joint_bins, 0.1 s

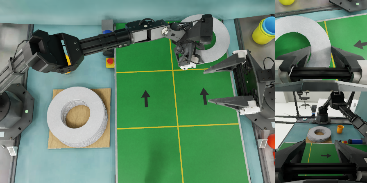R joints 1 -55 70 -3 -8 1, -7 -183 273, -3 99 -12, 100 3 2, 67. L joints 19 56 -47 -29 42 44, 164 -230 88, -11 -72 -69, -99 16 -2, 47. Camera -160 -4 769, 28 0 -96, -4 -100 -1

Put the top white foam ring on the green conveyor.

128 128 128 128 128 128 255 128 129 129 127 127 129 142
